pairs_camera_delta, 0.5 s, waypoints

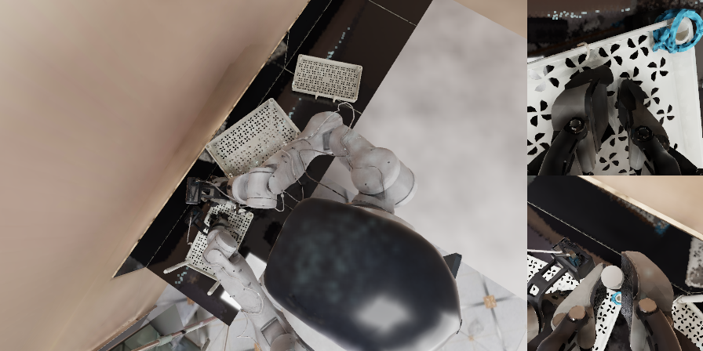R -199 52 895, -81 8 58, 4 -98 19, 10. L -176 158 1138, -16 -33 93, 60 -78 -17, 4. Camera 1196, 0 -18 -98

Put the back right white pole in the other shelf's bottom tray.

R: position x=-1 y=-1 z=-4 rotation rx=+0.1 ry=-0.6 rz=+0.2 grip=-10 | L: position x=-4 y=-5 z=-5 rotation rx=+0.8 ry=-1.0 rz=+0.3 grip=+1
